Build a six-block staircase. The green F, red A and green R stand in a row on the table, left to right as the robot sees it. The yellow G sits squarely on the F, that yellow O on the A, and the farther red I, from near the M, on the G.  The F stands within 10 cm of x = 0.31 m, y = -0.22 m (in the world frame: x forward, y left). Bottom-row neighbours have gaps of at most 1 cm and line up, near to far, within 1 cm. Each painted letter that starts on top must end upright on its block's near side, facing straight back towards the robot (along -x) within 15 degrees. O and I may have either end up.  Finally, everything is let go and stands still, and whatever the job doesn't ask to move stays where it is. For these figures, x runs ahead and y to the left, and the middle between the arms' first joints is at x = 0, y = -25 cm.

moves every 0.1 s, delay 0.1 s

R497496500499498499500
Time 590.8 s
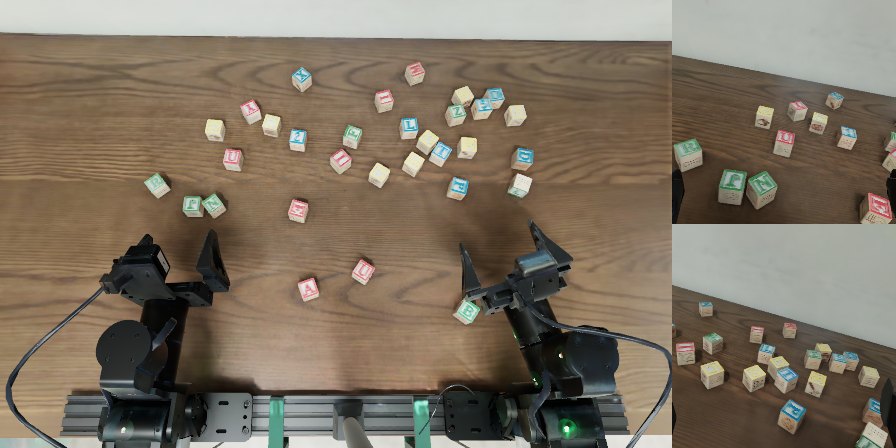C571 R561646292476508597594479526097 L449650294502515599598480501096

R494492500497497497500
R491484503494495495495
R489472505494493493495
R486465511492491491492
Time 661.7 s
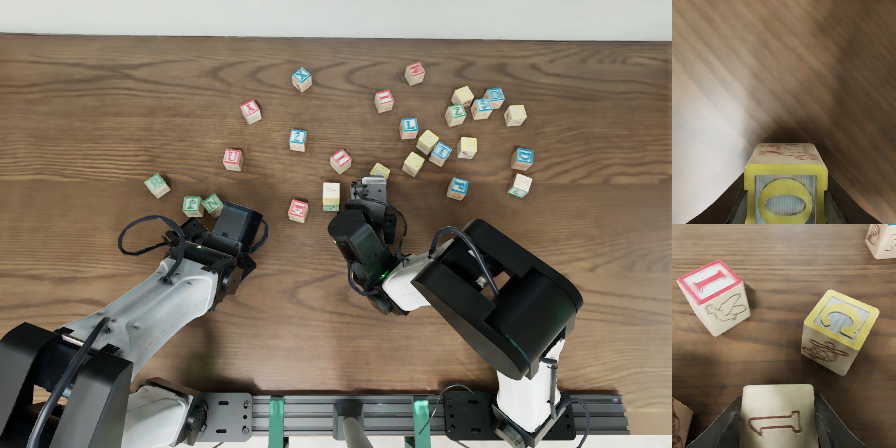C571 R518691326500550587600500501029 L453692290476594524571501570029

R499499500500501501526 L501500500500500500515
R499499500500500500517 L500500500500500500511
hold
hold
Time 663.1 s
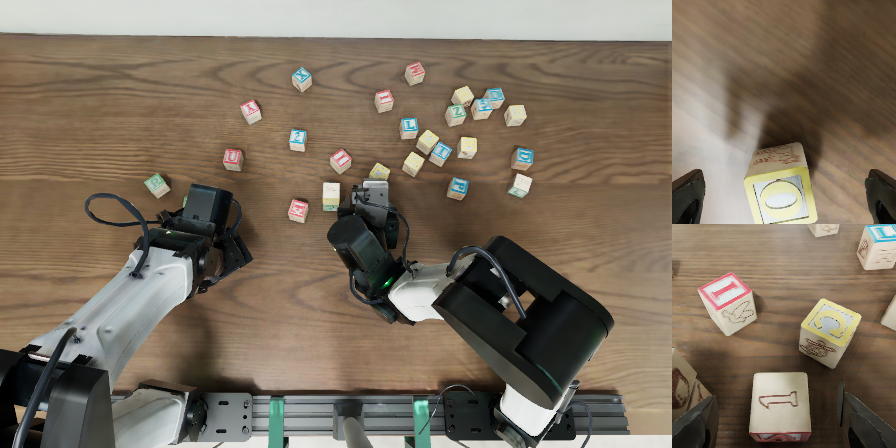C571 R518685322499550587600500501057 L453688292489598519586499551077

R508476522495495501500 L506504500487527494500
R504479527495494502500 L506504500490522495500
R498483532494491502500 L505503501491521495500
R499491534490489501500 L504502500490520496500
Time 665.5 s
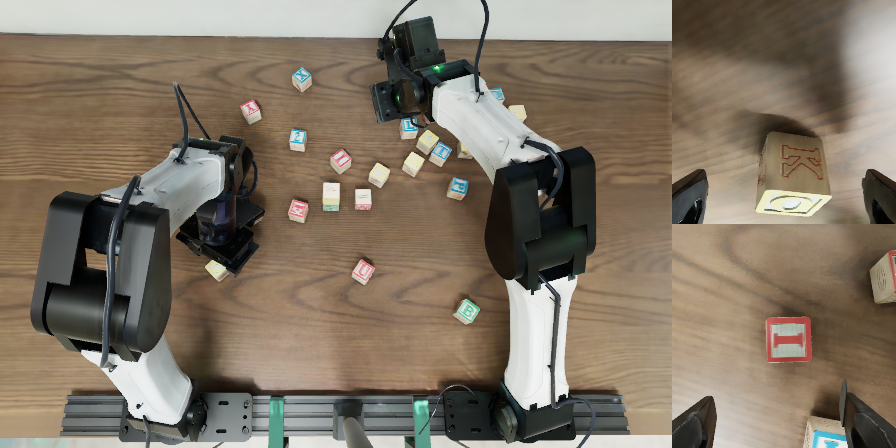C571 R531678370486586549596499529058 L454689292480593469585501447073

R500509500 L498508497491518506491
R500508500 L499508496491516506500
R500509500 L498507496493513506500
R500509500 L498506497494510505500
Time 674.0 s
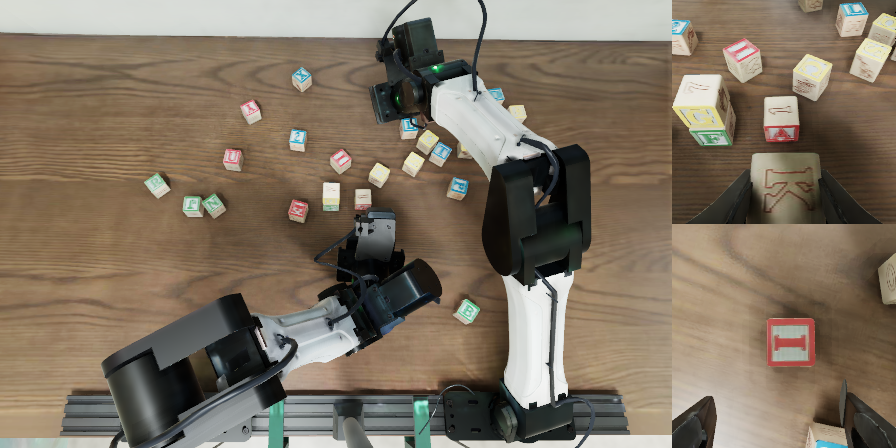C571 R531681370485587547595500531058 L519676306502550587600501498029

L497495506502498499490
L497495506502498499490
L497495506502497499490
L497495506502497499490
L497495506502497499490
L497494506502497498490
L497494506502497498490
L497494506502497499490
L497494506502497499490
L497494506502497498490
L496495506502497499490
L496495505502497499490
L496495505502497499490
L496495505502497499490
L496495505502498499490
L496495505502498499490
L497495505
L497495505
L497496505
L497496505
L497496508502498499490
L496496512502497498490
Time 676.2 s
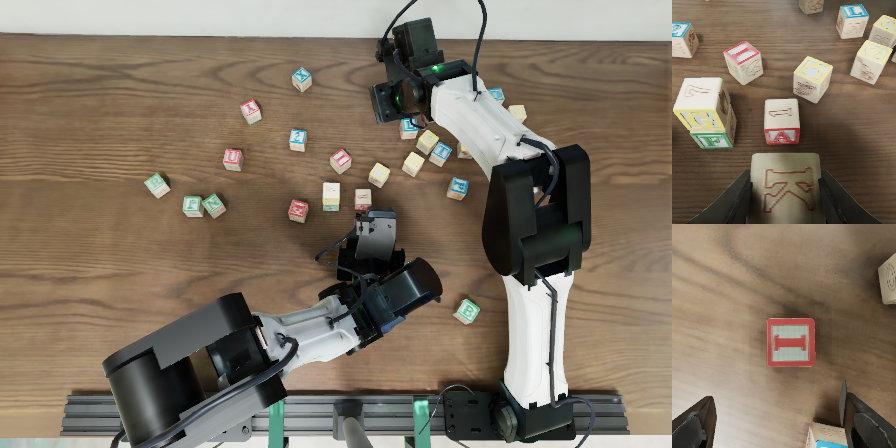C571 R531681370485587547595500531058 L519675306501549587600501498029

L496497519501498499490
L498498524
L500499530
L502502531
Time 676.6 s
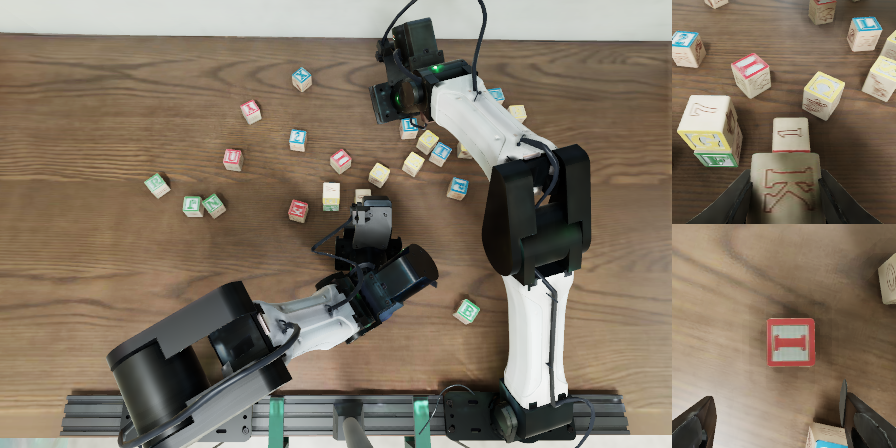C571 R531681370485587547595500531058 L518675312499548588600500501029

L502502523500501500490
L502503520
L503503519
L502503519
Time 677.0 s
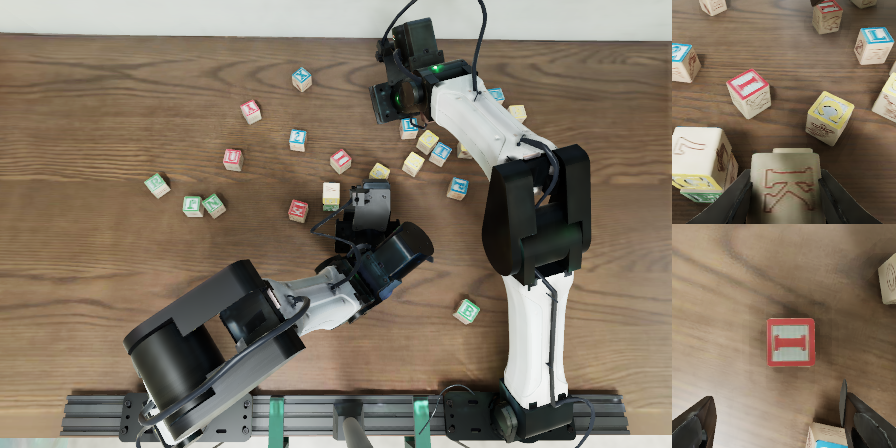C571 R531681370485587547595500531058 L518677319498548588600501502029

L502505516
L503505513
L503505511
L502503509
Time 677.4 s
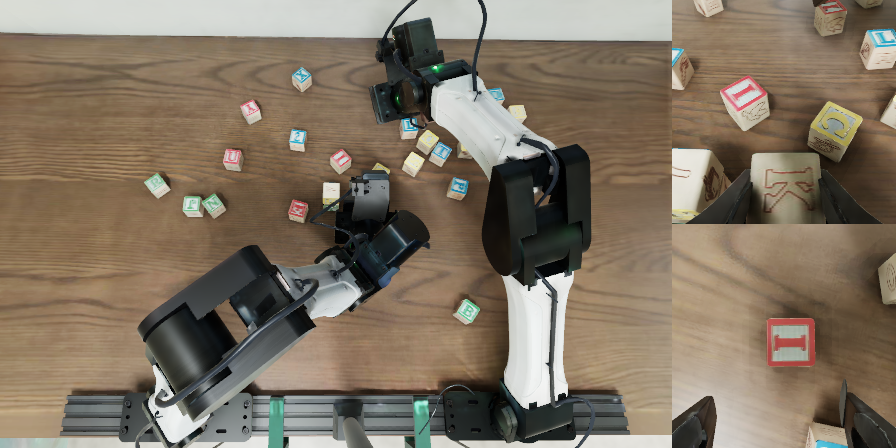C571 R531681370485587547595500531058 L518679323498548588600501502029

L503503507
L503504507
L503504506
L502503505
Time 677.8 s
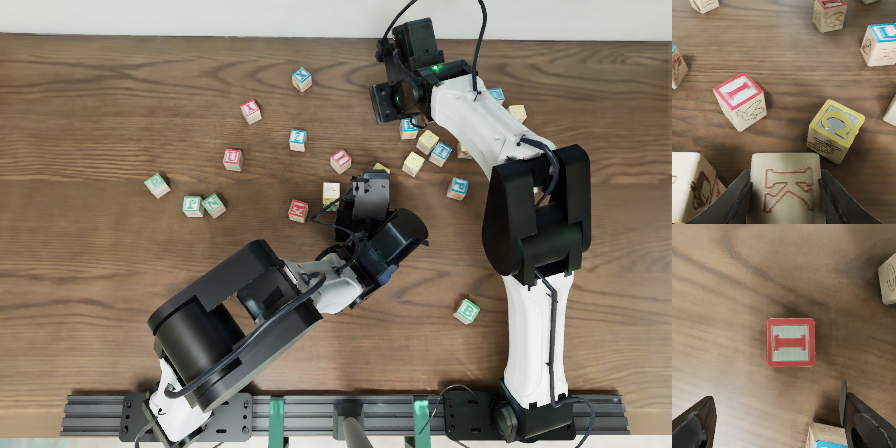C571 R531681370485587547595500531058 L518681324498548588600502501029

L502500505
L502499505
L502498505
L502498504
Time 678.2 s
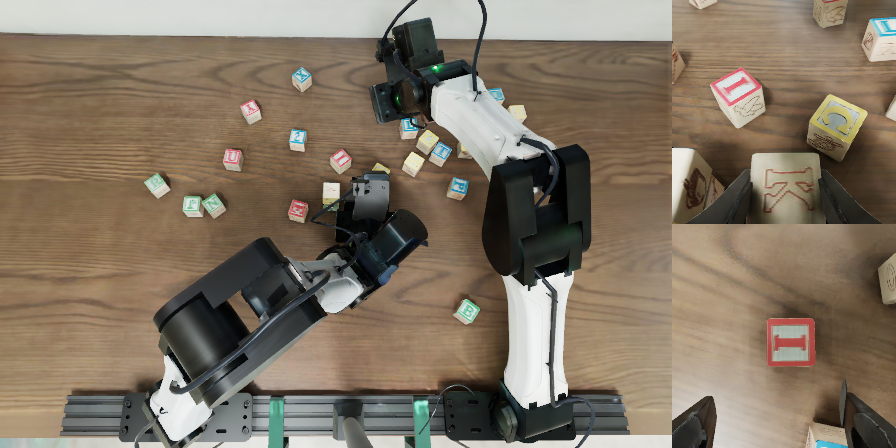C571 R531681370485587547595500531058 L518683324498548587600502501029

L502497504
L501497505
L501497505
L502497504
L502497504
L502497504
L502497504
L502497504
L501498504
L500499503
L501499501
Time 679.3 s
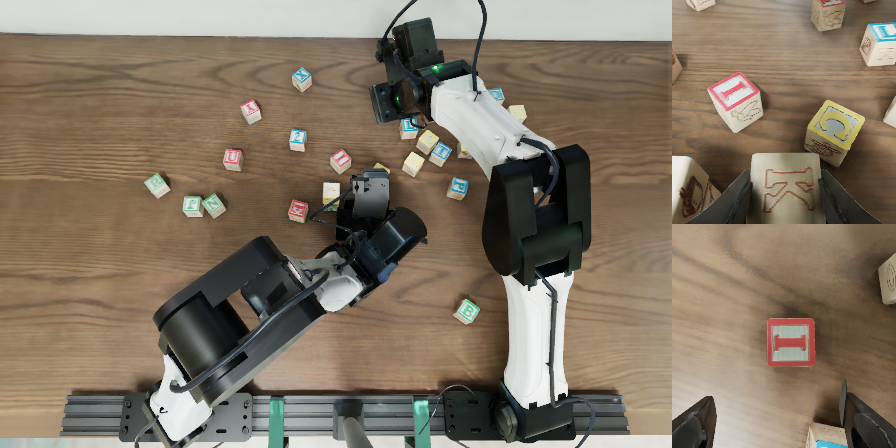C571 R531681370485587547595500531058 L518682325499548588600500501029

hold
hold
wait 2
R500502504501502500500 L500500500500500500525
R500505507502504500500 L500500500500500500525
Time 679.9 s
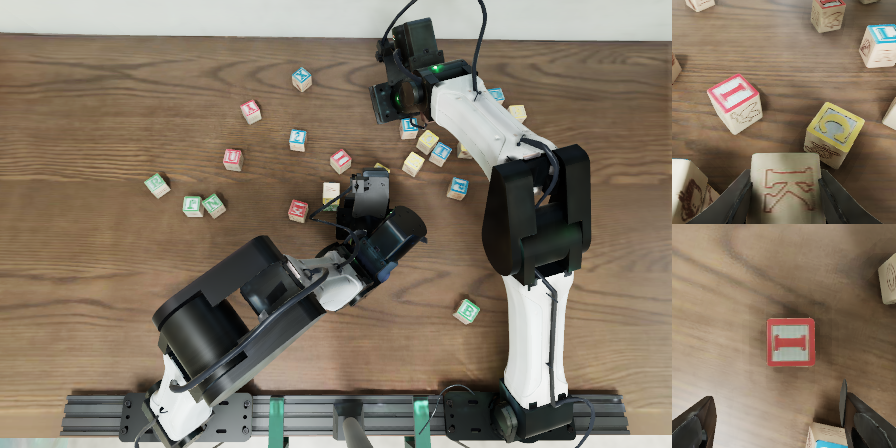C571 R531681370485587547595500531058 L518682326499548588600500501033

R498511512502504500500 L500500500500500500517
R497517515501504500500
R495521519501504500500 L499494494
R494520521502505500500 L498488487501500500500
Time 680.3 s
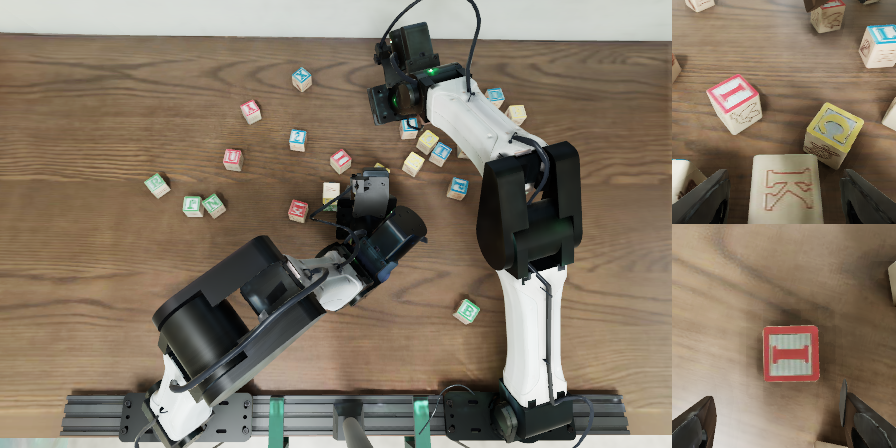C571 R531686372485587547595501530058 L519682326499548588600500501053

R494514520503504500500 L498481482503500500500
R495511517503503500500 L497473478504499499500
R495504513503502500500 L493469476504498499506
R495500511503502500500 L488467477503497499506
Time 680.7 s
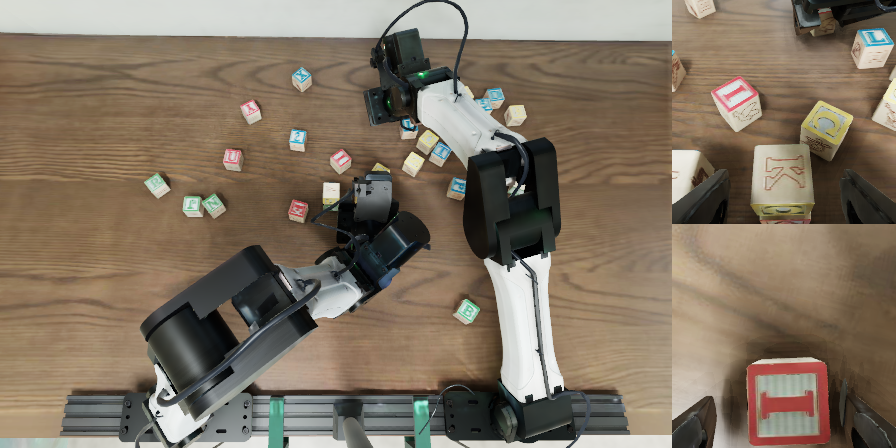C571 R530693376486587547596501528058 L519678322500547588600501499054

R496497509503502500487 L482463487500494497500
R496496508503502500487 L479459495497493495500
R497496506503502500462 L474459501495491493500
R497496506503502500468 L472456506494490491500
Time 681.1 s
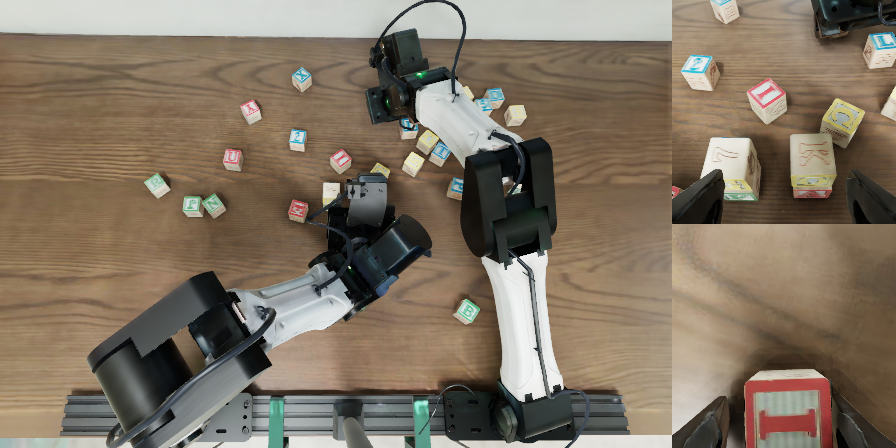C571 R530694378486587547596501528038 L513670317495552585600505503058

R497497505503502500485 L467463507492490490500
R497497504502502500485 L466470506491490490500
R498498503501502499485 L474479504493493490500
R498489503502502500490 L473485504493494491500
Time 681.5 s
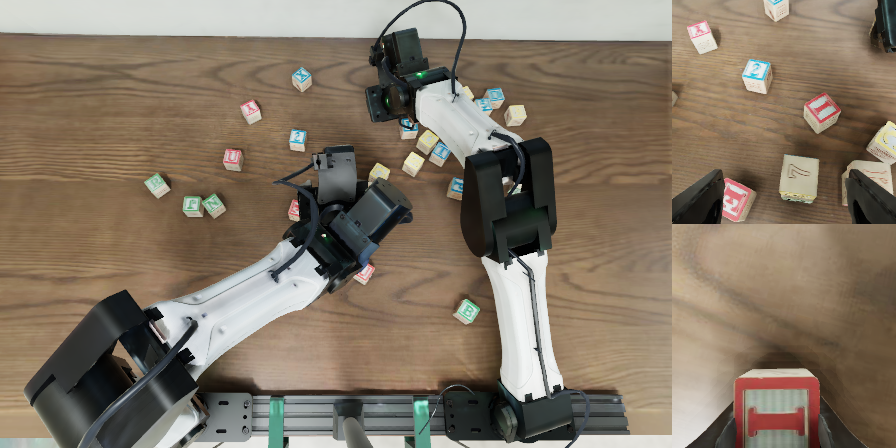C571 R529693378485586548596501528029 L501661320487561578599504514058

R498479503503502500490 L469489503491494492500
R498471503503502500490 L464489504490493493500
R498465499503503500490 L464488504491493492500
R498458497504505501490 L464489504491493492500
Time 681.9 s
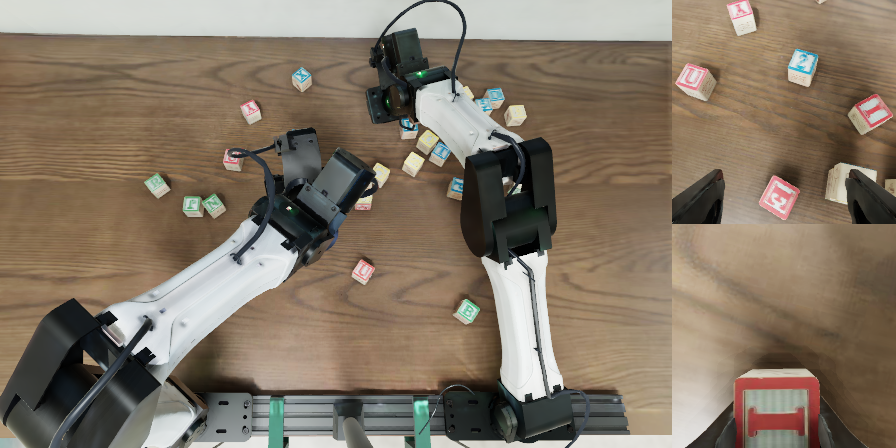C571 R530694377486588546596500528029 L488660321482571568597503522058

R499452495505507501490 L463490504490494492500
R498455497505506501490 L478490502494497494500
R501455493505509501490 L479492502494497494500
R505456488504511501490 L473495501492497494500
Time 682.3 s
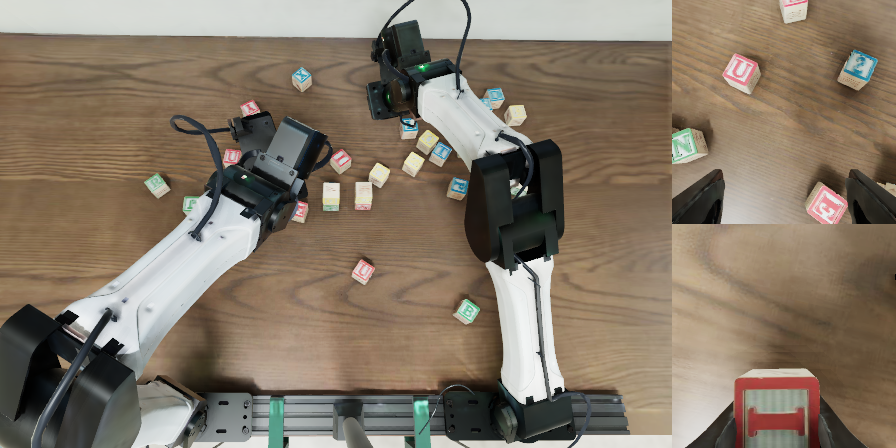C571 R530687375488587547597501524029 L476660323480580557595502531058

R507453484503514500490 L463497504490494494500
R505457490505511501490 L476497502493497496500
R505461489506512501490 L478499503492498495500
R508468483506514501490 L472504502489497495500
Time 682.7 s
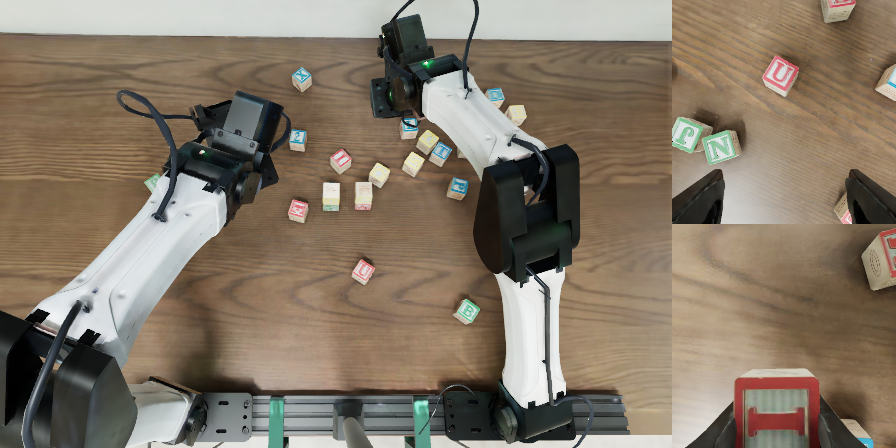C571 R532679370492588547599501514029 L465659325480586547593500538058

R510470480506516501490 L462506503487494494500
R507470487506512501490 L476504502491497495500
R509472484506513501490 L479503503491498494500
R512477478506514501490 L474502502490497494500
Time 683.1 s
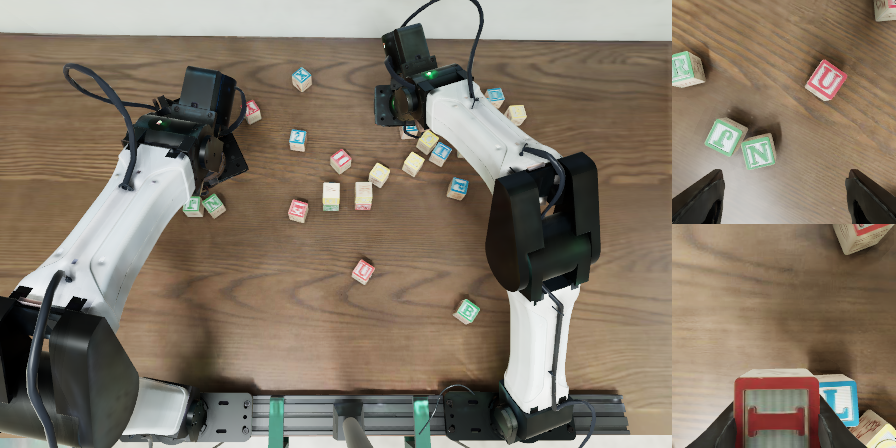C571 R534677364497588548600501505029 L454660326480591536589502545058

R514481470505516501490 L464503504489494493500
R515481467505518501490 L463507504489494492500
R517481465505519501490 L466511504489494491500
R518482465506520501490 L468514504489495491500
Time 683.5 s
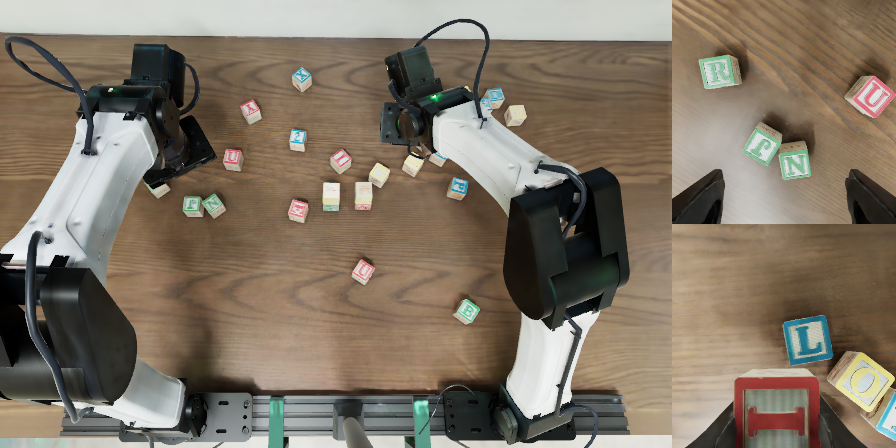C571 R538677353504588547600500492029 L441661327484596522585502553058

R518483465506520501490 L472519503489495491500
R519484464506521500490 L475522503490495491500
R519485463505521500490 L477525502490495491500
R515484476506516500490 L485518501493497493500
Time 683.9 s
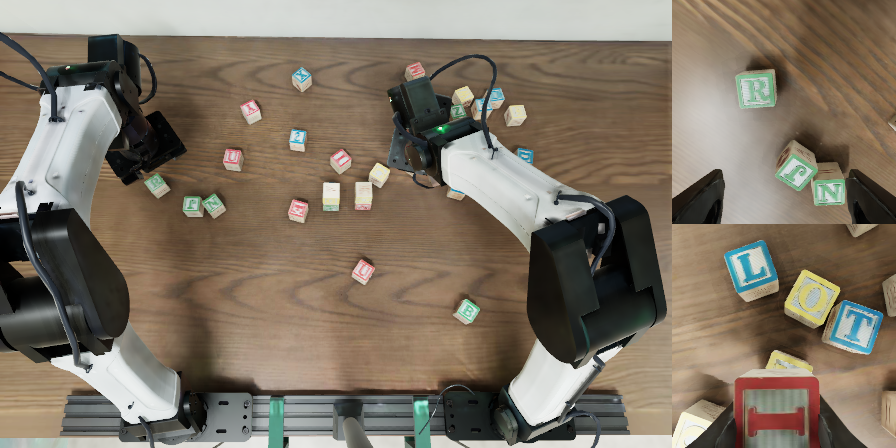C571 R543677339512588545597500475029 L429668329490599509580503559058

R516485475506516500490 L490517500495498494500
R518487469505517500490 L492516500495498494500
R519489462504519500490 L490520500494497494500
R514487474505516500490 L492517498495497495500
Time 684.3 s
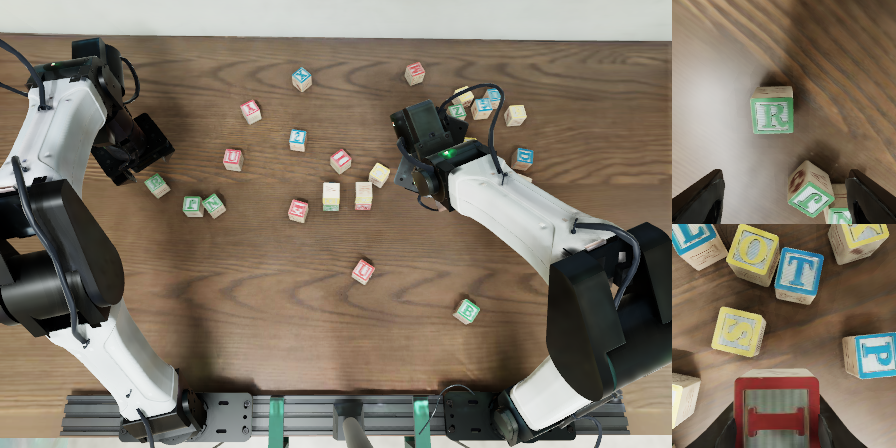C571 R547677329519588543592499462029 L424674331495600503578502562058

R515488474506516500490 L496512498497498497500
R517489469506517499490 L500507500
R521490461505519499490 L500507501
R515489476506515500490 L500507500
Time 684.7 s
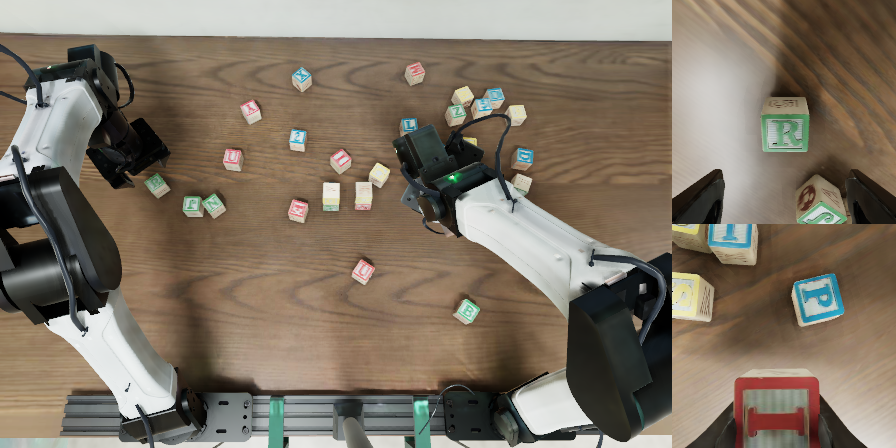C571 R551677318525589539586499449029 L422677330497600500577502564058

R515490476506516500490 L500505500
R517492470506517499490 L500502500
R520493462505519499490
R520499464506521499490
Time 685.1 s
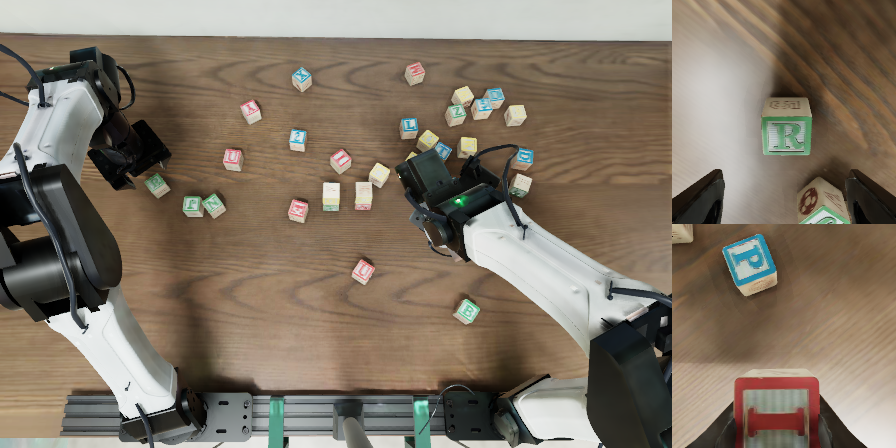C571 R556677307530589535578498438029 L422679330498600499577503564058

R519505467507522500490
R517508470506521499490
R515513477505519499490
R512516485506517499490
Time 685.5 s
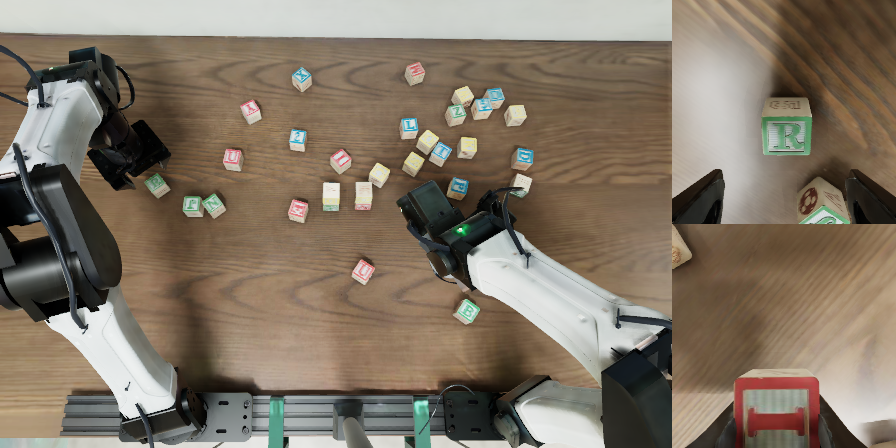C571 R560681295536589529566498425029 L422679330498600499577502564058

R511518488505515499490
R510518490504512498490
R509512492503509497490
R507510496503507497490
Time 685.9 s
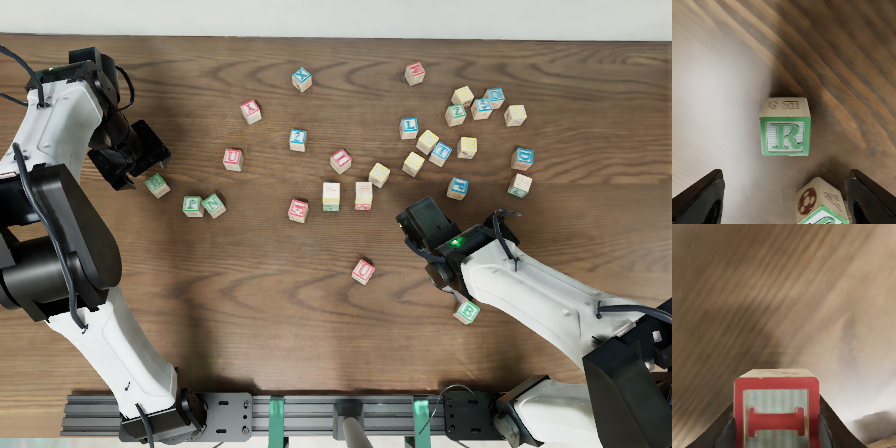C571 R562687291539589525555499417029 L422679330498600499577502564058

R505509499504505497490
R505509500503504497490
R505508499503504497490
R505507500503504497490
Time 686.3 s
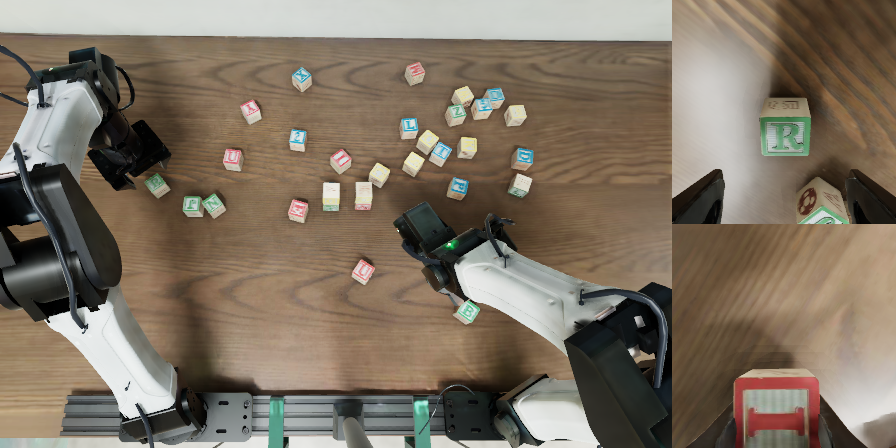C571 R562691291539589524552501415029 L422679330498600499577502564058

R505507499502503496490
R505507500502502496490
R505504500502501496490
R506501500502501496490
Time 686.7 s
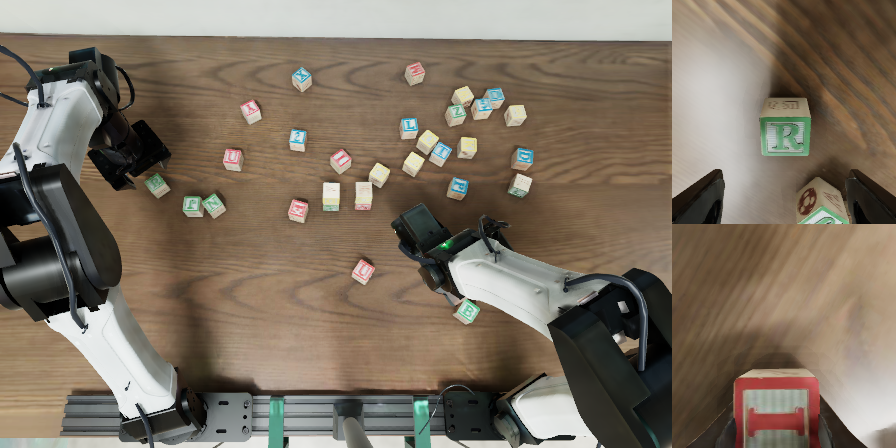C571 R562694291540589524550500414029 L422679330498600499577502564058

R505500499502501497490
R505500499502501497490
R505500499502501497490
R505500499502501497490
R505500498502501497490
R505500498502501497490
R504500498
